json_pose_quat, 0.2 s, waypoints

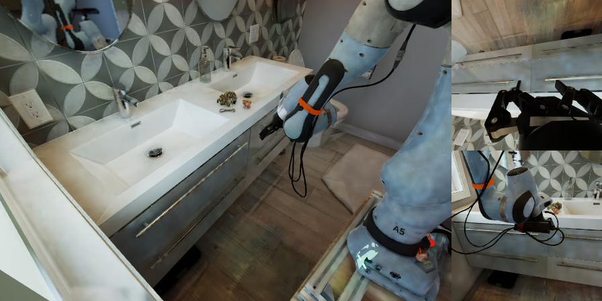R 521 -140 -41, 47 -9 -88, 2 100 -9, 84. Camera 59 527 524, 57 -51 -64, -67 -75 0
{"arm": {"position": [0.521, -0.140, -0.041], "rotation": [0.245, 0.000, 0.968, -0.048], "gripper": 0.084}}

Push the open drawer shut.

{"done": true}
